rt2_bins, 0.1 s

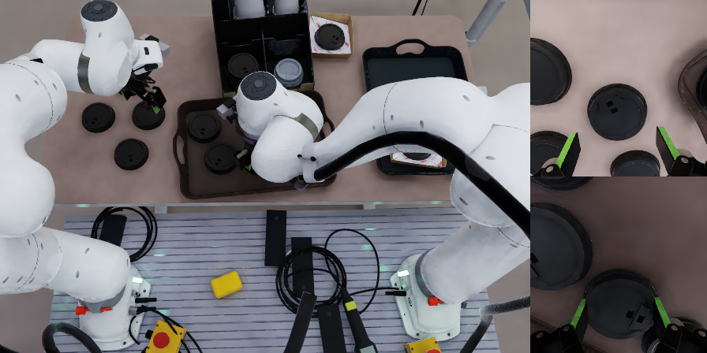R 301 27 18, 0 0 -100, 65 -76 0, 75. L 445 330 60, -1 0 -100, -48 -88 0, 88. Camera -174 29 1066, 37 -1 -93, -2 -100 1

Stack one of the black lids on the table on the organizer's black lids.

0 129 128 137 128 128 128 60 127 128 119 128 128 124 0
